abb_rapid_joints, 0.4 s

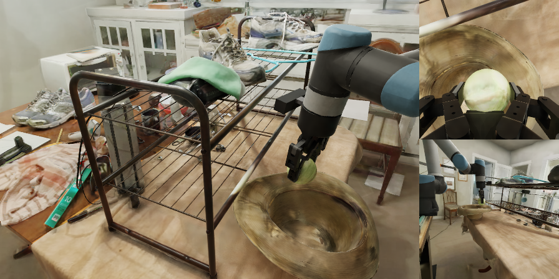R joints -206 -97 141 -141 -87 -11, 386 -25 168, 13 0 -99, -25 -97 -3, 60. Camera 279 522 553, 47 -73 -50, -85 -52 -3
MoveAbsJ [-206.1,-96.8,141.1,-141.0,-86.8,-11.3], vmax, fine, tool0;
g_MoveTo 60.2;

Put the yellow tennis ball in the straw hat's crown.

MoveAbsJ [-199.4,-95.2,150.9,-151.4,-88.2,-9.2], vmax, fine, tool0;
g_MoveTo 20.3;
